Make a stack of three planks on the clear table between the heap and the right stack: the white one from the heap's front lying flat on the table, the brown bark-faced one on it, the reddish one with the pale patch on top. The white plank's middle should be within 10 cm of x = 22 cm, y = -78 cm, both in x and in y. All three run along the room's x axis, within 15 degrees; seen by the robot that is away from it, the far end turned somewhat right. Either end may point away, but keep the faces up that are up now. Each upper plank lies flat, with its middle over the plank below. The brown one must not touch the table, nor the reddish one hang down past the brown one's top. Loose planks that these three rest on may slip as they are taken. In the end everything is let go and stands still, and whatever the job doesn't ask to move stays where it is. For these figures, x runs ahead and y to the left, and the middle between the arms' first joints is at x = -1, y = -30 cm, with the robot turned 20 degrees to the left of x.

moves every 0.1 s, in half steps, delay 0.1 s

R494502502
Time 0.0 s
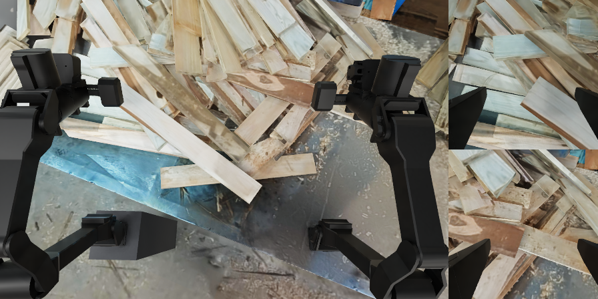C572 R574637332500567575600501499086 L421638336501567575600501497087

R475506508497492500500
R450512515493486498500
R423516522489480496500
R398522524488474495500
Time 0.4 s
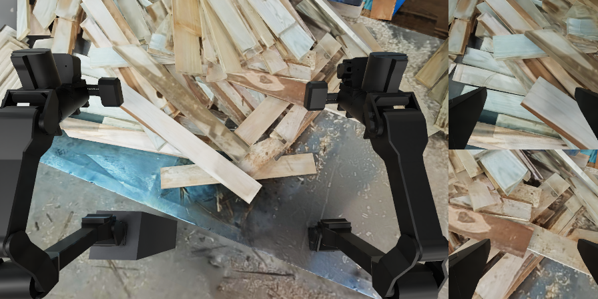C572 R565640335494570571600500508086 L421638335501567574600501497086

R379528520486468493500
R358536511484464490500
R343540498484462487500
R333544483486460486500
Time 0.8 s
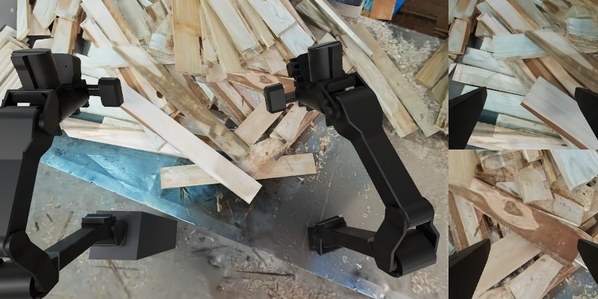C572 R537647337483578560594495533086 L421638335501567574600501497086

R329548465487460485500
R330550448489460483500
R336552433490460482500
R350552422492462481500
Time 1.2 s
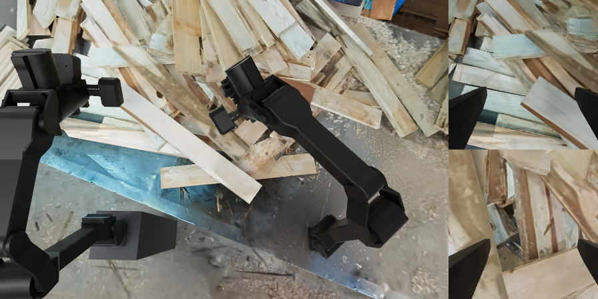C572 R503658327478585547580488559086 L421638335501567574600501497086

R367548418494464484500
R388542418496468485500
R413534429498476488500
R437524443501482492500
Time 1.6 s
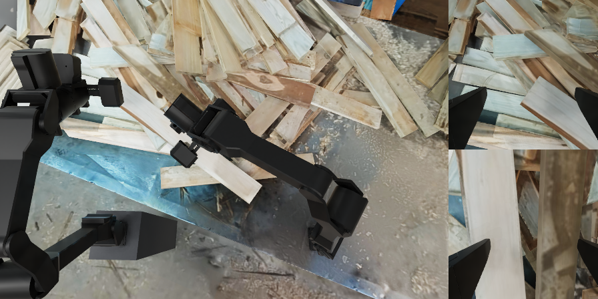C572 R480667310478589539563482576086 L421638335501567574600501497086

R464514465501490494500
R486504486
R496498498
hold
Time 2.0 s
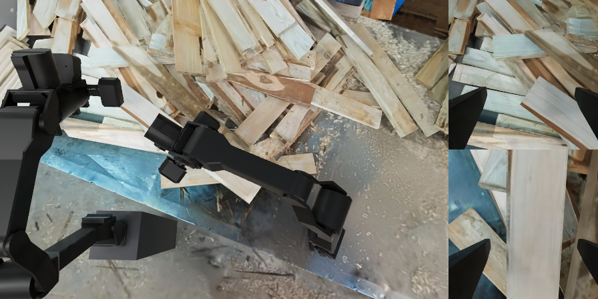C572 R476670306479590538559481579086 L421638335501567574600501497086

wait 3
R498500501501500502493
R500504503503500503493
R500508503
R497506503503502503500
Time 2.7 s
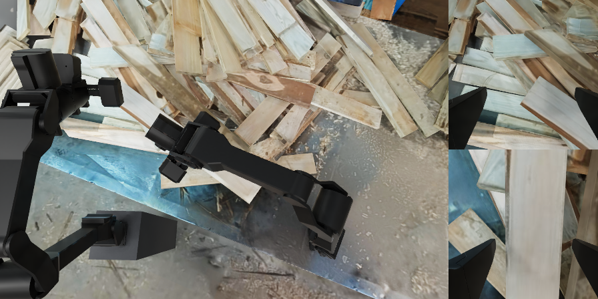C572 R475670306477589539559481578079 L421638335501567574600501497086

R497508503
R497506503503500503500
R497504503
R500508503
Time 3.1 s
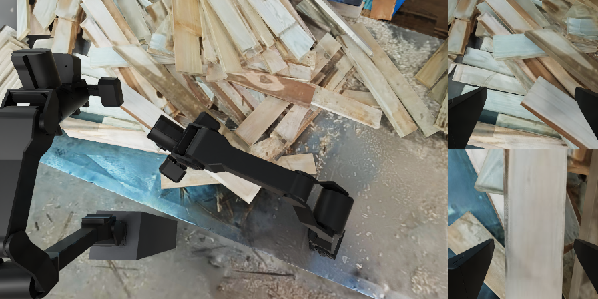C572 R475672307476588540560481577079 L421638335501567574600501497086

R498506501
R498508504
R497506503
R497508503
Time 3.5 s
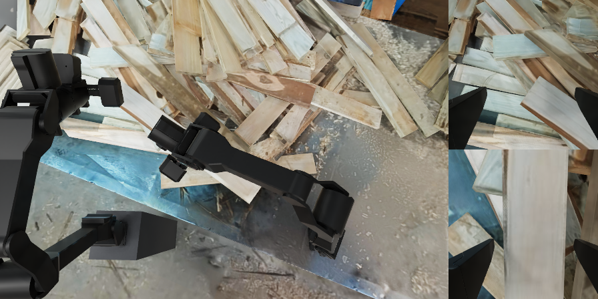C572 R475673307476588541560481577079 L421638335501567574600501497086

R498508504
R497510503
R497508503
R498510504
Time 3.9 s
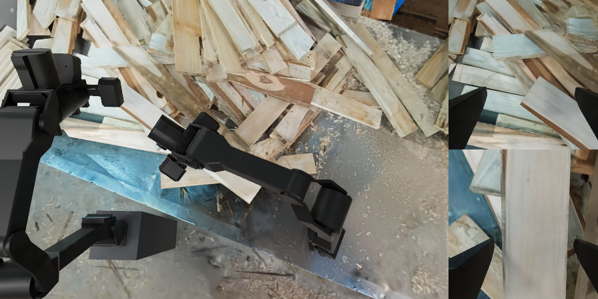C572 R474674308476588541560481577079 L421638335501567574600501497086

R498506501498500501469
R500502500498500501469
R500502500500500500482
R500502500500500500487
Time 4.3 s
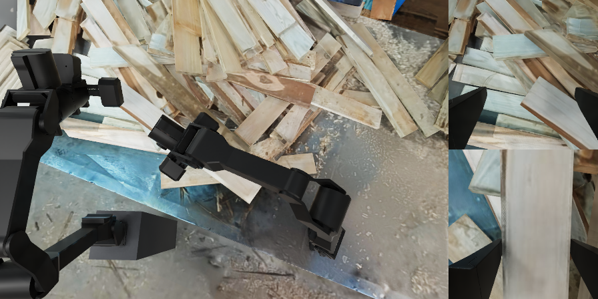C572 R474675308476588540560482578062 L421638335501567574600501497086

R499502498500500500487
R500502500500500500487
R513486500
R522472498500500503490
R540452501501500507490
R551438502502500509490
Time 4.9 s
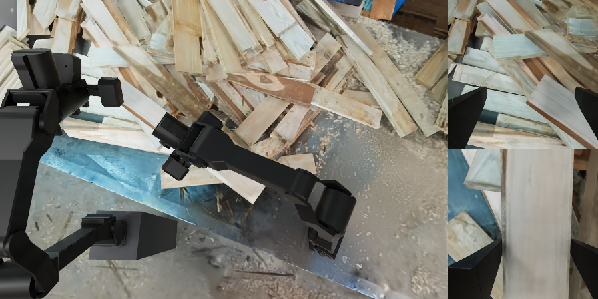C572 R478671308474588540561483577062 L421638335501567574600501497086

R568430504500498510490
R582424505500498510490
R592426507499498508490
R594426508499498508490
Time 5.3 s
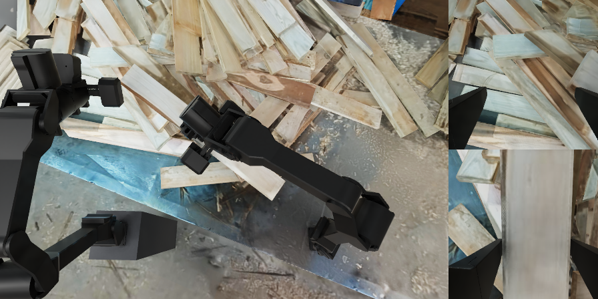C572 R494656310469587539561487578062 L421638335501567574600501497086

R596426509502500509490
R594426508502500509490
R594428508502498509490
R596428509501498507490
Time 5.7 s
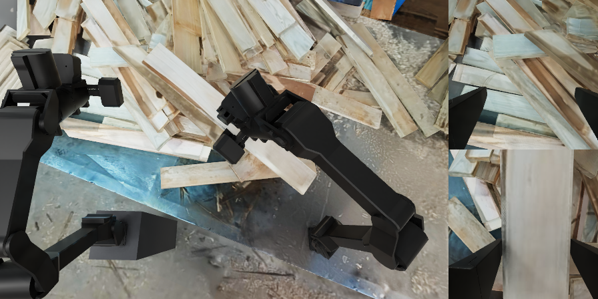C572 R513642312464585539562491578062 L421638335501567574600501497086

R593428509499498508490
R593426509500498510490
R585432505502498509490
R576440504501498507490
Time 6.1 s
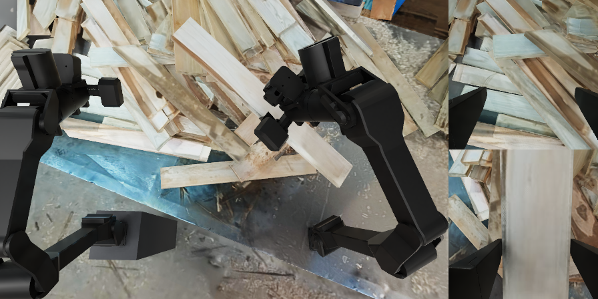C572 R532628314458582538562495578062 L421638335501567574600501497086

R558454504
R548462505501498504490
R525478502
R508490501
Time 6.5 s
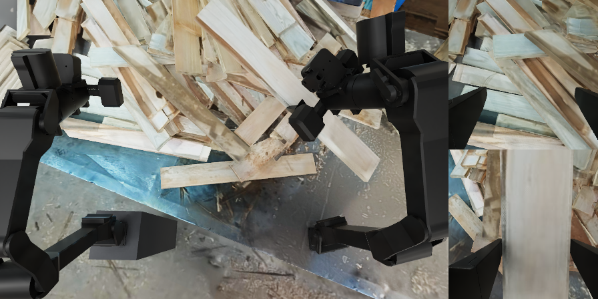C572 R542620315455581538561497579062 L421638335501567574600501497086

hold
hold
hold
R505500503
R518508509500506500490
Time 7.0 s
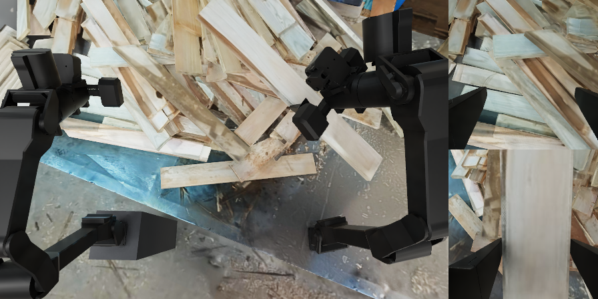C572 R542620315455581538561497579062 L421638335501567574600501497086

R535516518500512497490
R553526526498516494490
R574536530496520493490
R591544529495524494490
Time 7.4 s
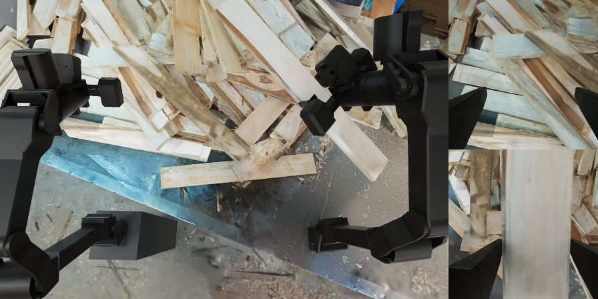C572 R552625320461583541569497572062 L421638335501567574600501497086

R608554527494528492490
R622558519494532492490
R636566507492534491490
R644572492491536492490
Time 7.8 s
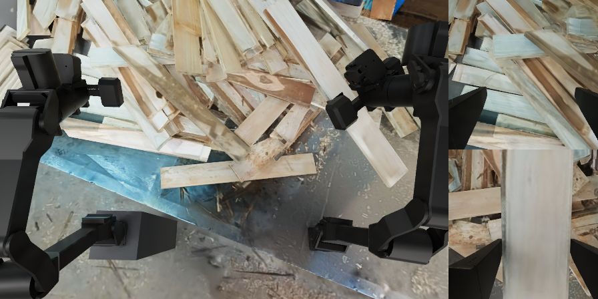C572 R576637324475586544583496556062 L421638335501567574600501497086

R649574473488538492490
R649578455486540493490
R647582436488540495490
R639586417487540497490
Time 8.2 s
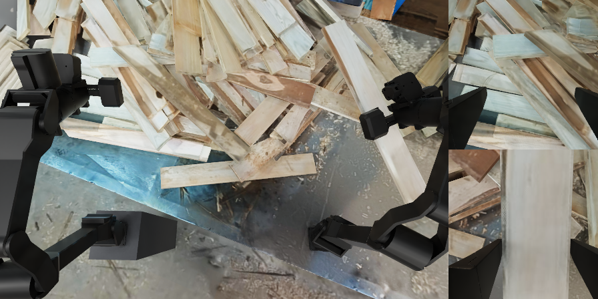C572 R606653315491591541595496531062 L421638335501567574600501497086

R623584401486540499490
R609582387487540500490
R591580378488538502490
R570578375488536505490
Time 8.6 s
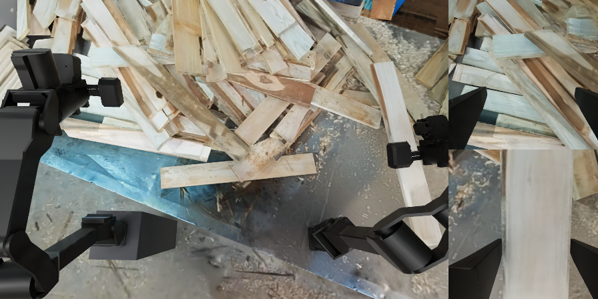C572 R629669293501594534600498504062 L421638335501567574600501497086

R550574376488534505490
R533568380490534503490
R518562387491530505490
R505556400492526506490
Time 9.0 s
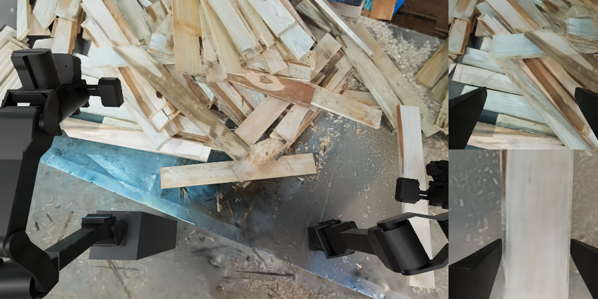C572 R636683269505596527598500481062 L421638335501567574600501497086

R497548412494524505490
R491542427497520505490
R490532444498516504490
R488522461497512503490
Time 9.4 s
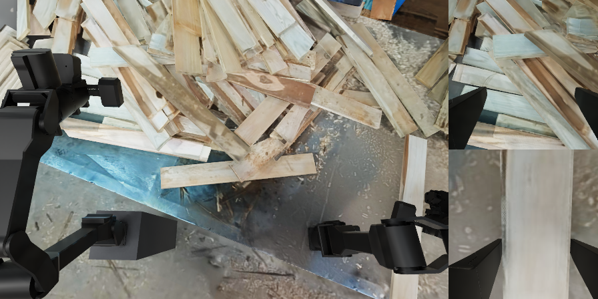C572 R635691253505597523594503467062 L421638335501567574600501497086

R492512478498506501490
R498506491
hold
hold
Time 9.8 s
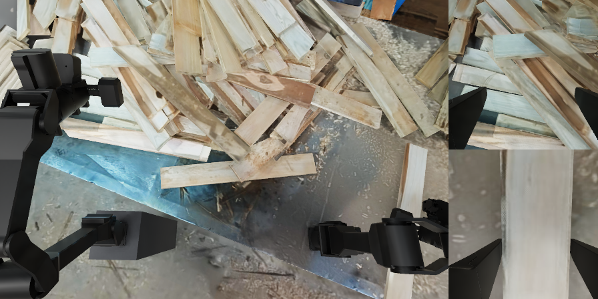C572 R634693251505597522593503464062 L421638335501567574600501497086

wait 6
R500502500
R500506500
R500510500
R500506500
R499506498
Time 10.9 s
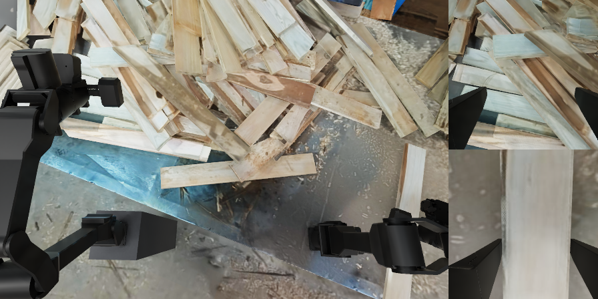C572 R634694251505597522593503465062 L421638335501567574600501497086

R500508500
R500510500
R500506500
R500504500
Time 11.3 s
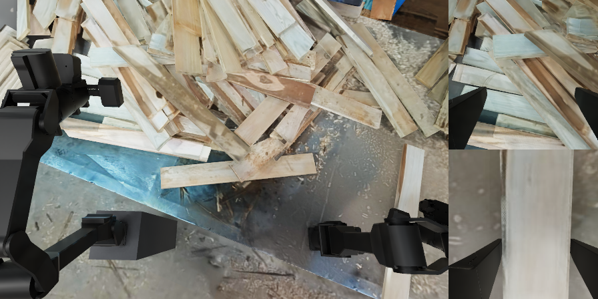C572 R634696251505597522593503465062 L421638335501567574600501497086

R500508500
R500510500
R500506500
R500504500
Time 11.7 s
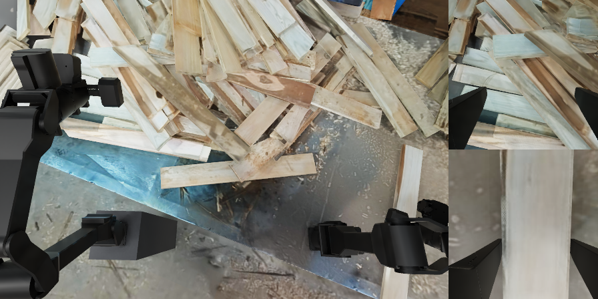C572 R634697251505597522594503465062 L421638335501567574600501497086

R500506500
R500508500
R500508500
R500510500
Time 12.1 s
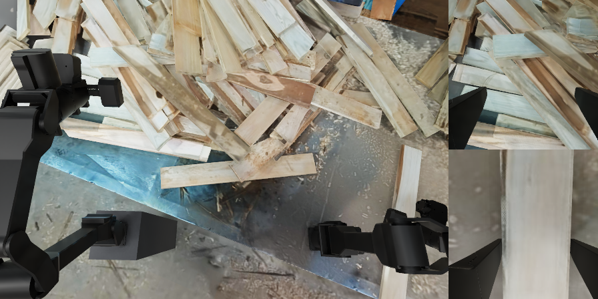C572 R633698251505597522594503465062 L421638335501567574600501497086

R500510500
R500508497
R502508499
R500510500
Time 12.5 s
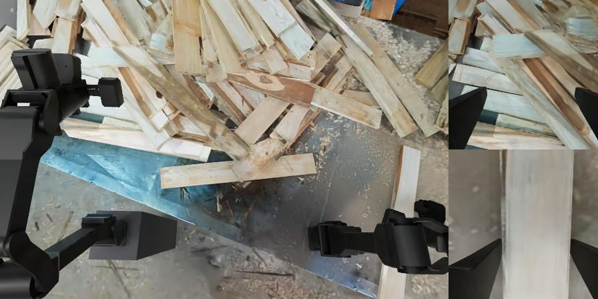C572 R634700251505597523594503465062 L421638335501567574600501497086

R500510500
R499510498
R500500500
R500500500
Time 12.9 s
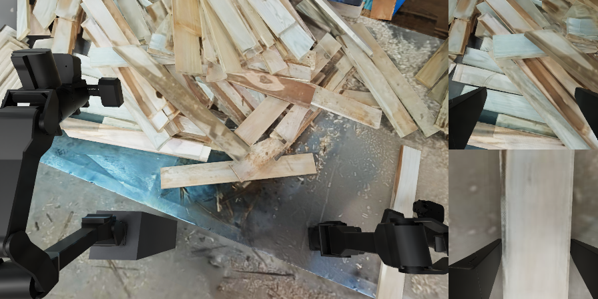C572 R634701251506597523594503465062 L421638335501567574600501497086

hold
hold
hold
R499500498500500500517
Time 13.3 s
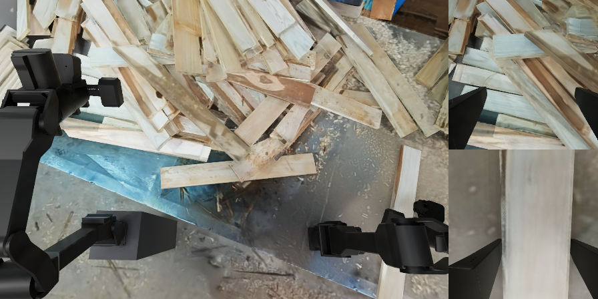C572 R634701251505597523594503465062 L421638335501567574600501497086

R502500499500500497517
R499490498500500500514
R500478500
R501456504
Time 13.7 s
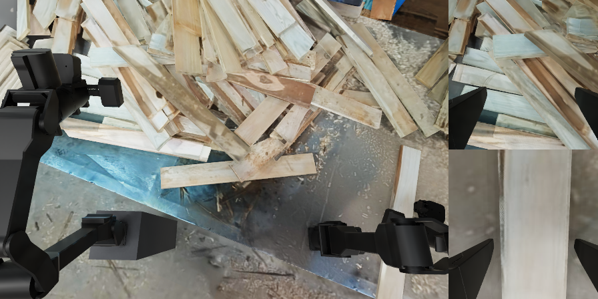C572 R634699251505597523594503465079 L421638335501567574600501497086

R494446508500498497500
R472440526505492496500
R453440541506486495500
R438438557509482495500
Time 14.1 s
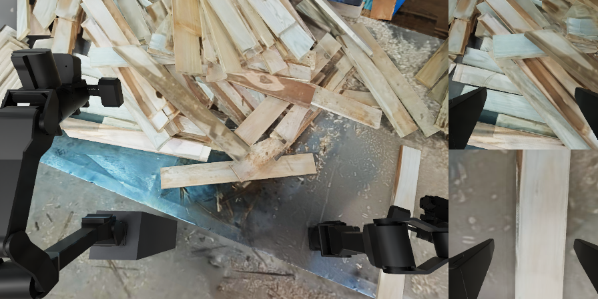C572 R629688255505597525595502470079 L421638335501567574600501497086

R429436561509482498500
R427436563510482497500
R427436563509482495500
R427436563509480495500
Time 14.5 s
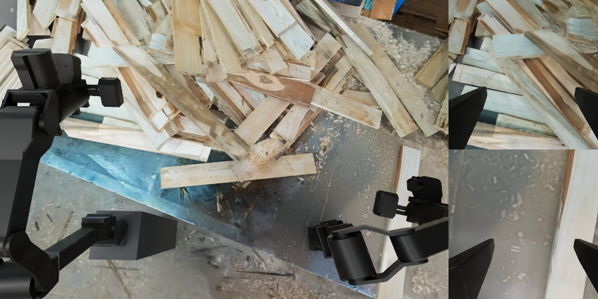C572 R615675268504595531598502482079 L421638335501567574600501497086

R426434561510480497500
R423434558512480495500
R420434553512480495500
R416436549510480497500
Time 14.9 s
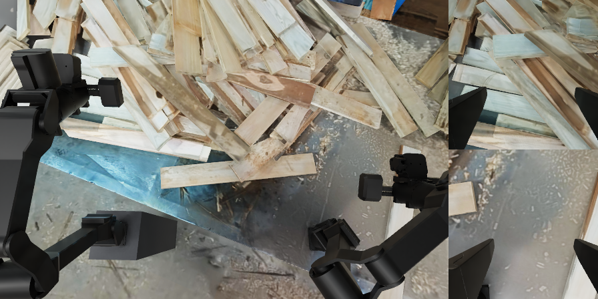C572 R600662280502593538600500497079 L421638335501567574600501497086

R415434544511480494500
R414436540512478495500
R411434537512478495500
R416436536510480497500
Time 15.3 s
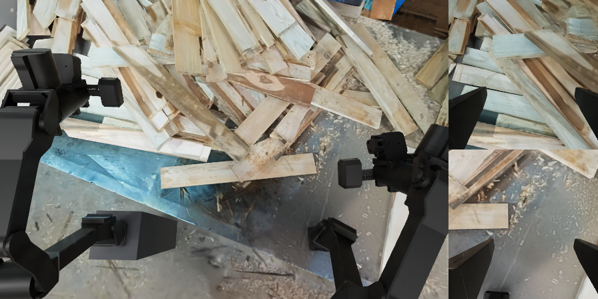C572 R582650288498590544599496513079 L421638335501567574600501497086

R419440533510480497500
R432450530510484497500
R439456527509484498500
R467476514504492499500
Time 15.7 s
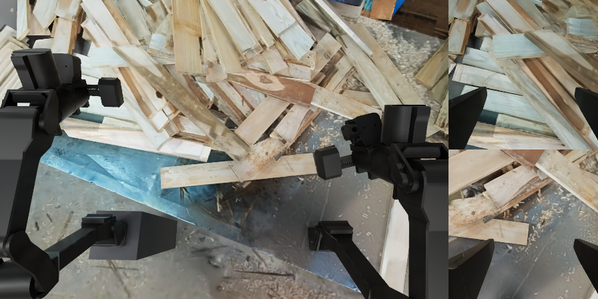C572 R568639295495587549597492524079 L421638335501567574600501497086

R490490503
hold
hold
hold
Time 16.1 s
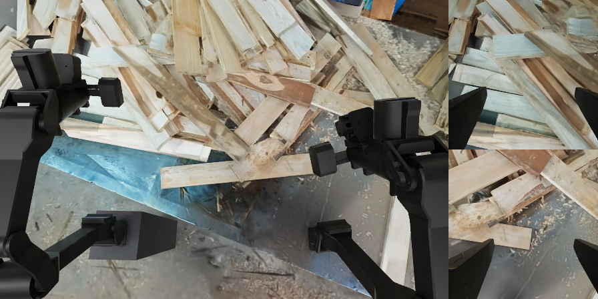C572 R567638295495587549597491525079 L421638335501567574600501497086

hold
R494500508500498500500
R474500532501492502500
R444504561498482504500
R412510588498474507500
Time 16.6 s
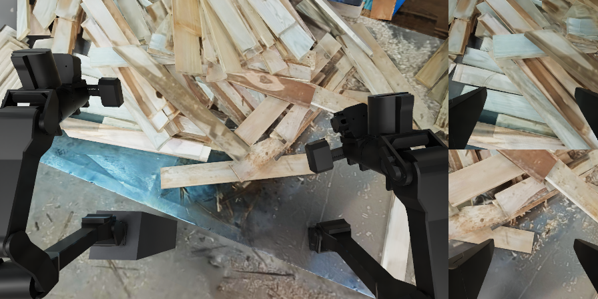C572 R562639301492587548595492531079 L421638335501567574600501497086

R382522602496468508500
R351538602495464509500
R328554590493460511500
R313568572493460511500
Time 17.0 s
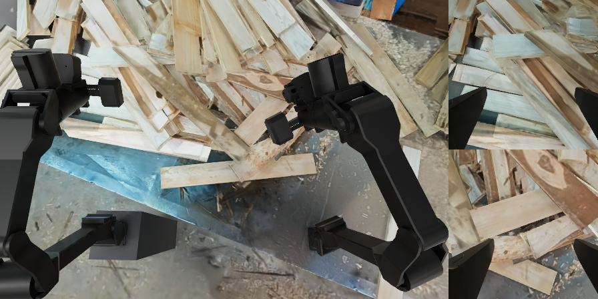C572 R533647321475588541585499553079 L421638335501567574600501497086

R308578547492462509500
R319582525494466508500
R345576506495472507500
R381562494497478505500
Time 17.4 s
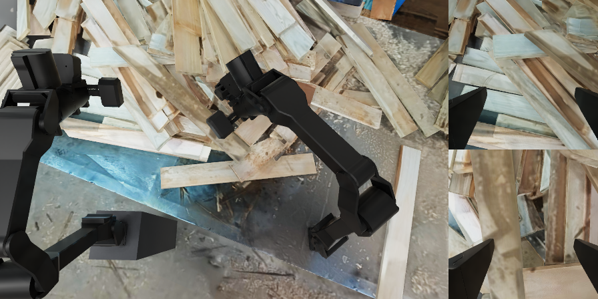C572 R497664326462588529569507572079 L421638335501567574600501497086

R430540493497486503500
R472516497
R494502499
hold
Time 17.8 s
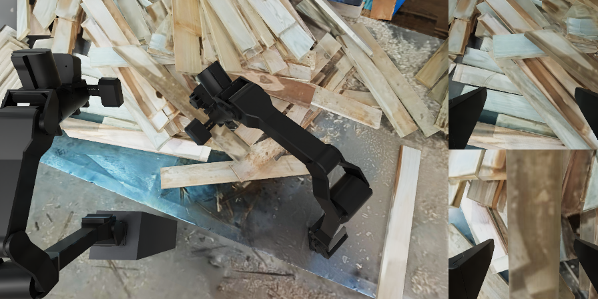C572 R489669325459588525565508576079 L421638335501567574600501497086

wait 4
R497502500
R498506501
R495508504
R497510503
R494510502
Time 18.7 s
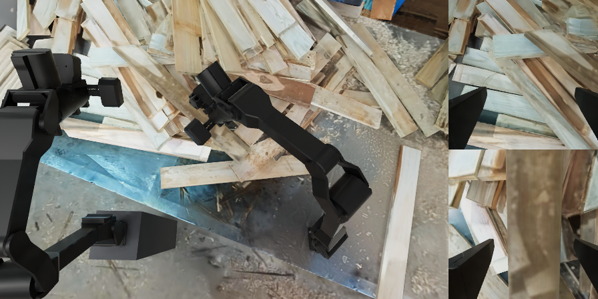C572 R488670326459588525565508576079 L421638335501567574600501497086

R497508503
R497508503
R497508503
R495508504
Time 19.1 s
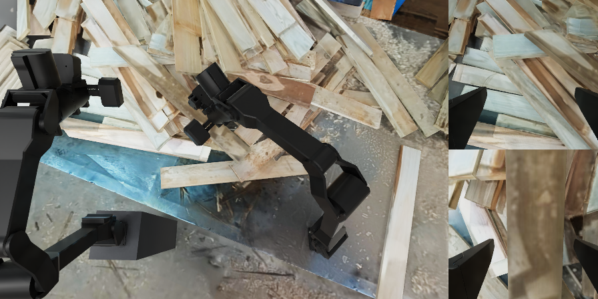C572 R487671326459588525565509576079 L421638335501567574600501497086

R497508503
R497508503
R494508502
R495508504
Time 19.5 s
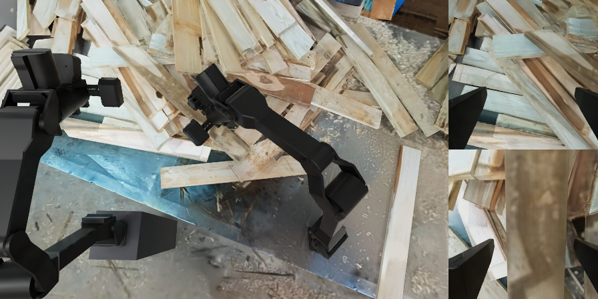C572 R487673326459588525565509576079 L421638335501567574600501497086

R495508504
R497508503
R497510503
R497506503501500502464
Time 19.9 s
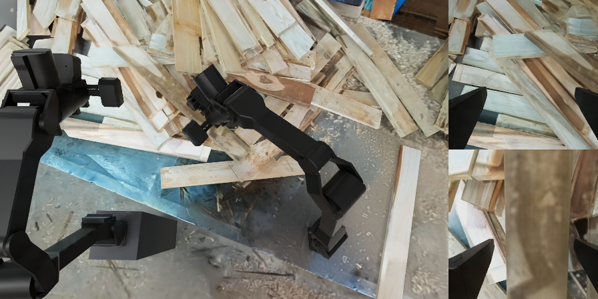C572 R486674327459588525565509576079 L421638335501567574600501497086

R498504501501500502464
R498502501500500500479
R500500500500500500486
R501500502500500500486
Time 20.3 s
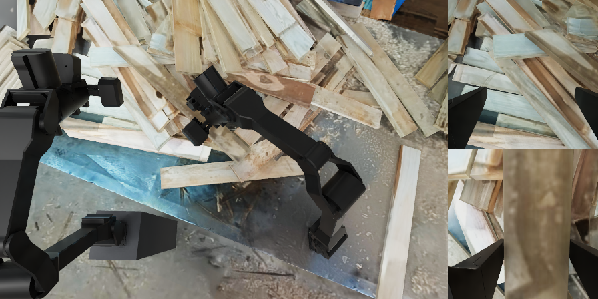C572 R486675327459588525565509576057 L421638335501567574600501497086

R500500500500500500486
hold
R495492494503500503490
R491486486504500505490
R489484480
R485484479
